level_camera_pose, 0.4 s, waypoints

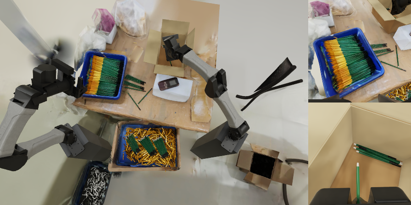R 108 937 685, -15 73 67, 97 -3 24, 4. L -360 735 367, 39 66 64, 86 0 -52, 73. Camera 1000, 1 93 36, 100 -1 0
R527734421485573567597497524004 L410684342539566564586500448073

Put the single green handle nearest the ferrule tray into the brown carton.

R526744421486573567598499521000 L410684342539566564586500448074
